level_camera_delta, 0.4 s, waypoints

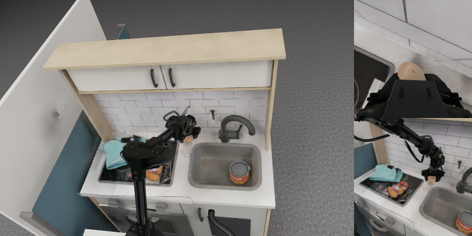R -109 822 633, -9 94 34, 96 -1 28, 36. Camera 855, -13 74 66, 98 18 0

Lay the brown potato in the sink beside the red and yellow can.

R550500448500503500464
